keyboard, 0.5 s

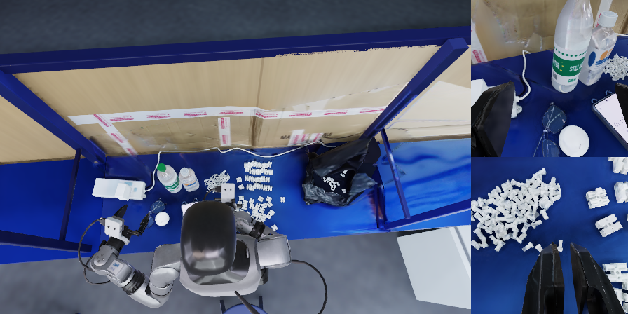R -32 992 279, 0 69 72, 100 1 -1, 10. L -334 844 174, 30 29 91, 95 -4 -30, 80. Camera 1026, 0 91 40, 100 0 0

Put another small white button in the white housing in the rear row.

R> d1 f8 s1 e2 l1 x1
